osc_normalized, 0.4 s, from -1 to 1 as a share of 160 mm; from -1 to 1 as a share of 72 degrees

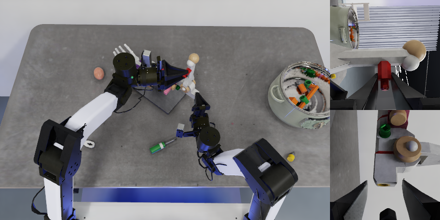R 418 -124 146, 99 11 -2, 1 1 100, 42. L 431 -67 280, 9 -100 1, -2 1 100, 16. Camera -1 4 928, 43 -2 -90, 0 -100 2

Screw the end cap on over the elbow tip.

[-0.019, -0.439, -0.040, 0.158, 0.088, -0.108, 0.03, 0.000, 0.000, 0.000, 0.000, 0.000, 0.000, 1.00]
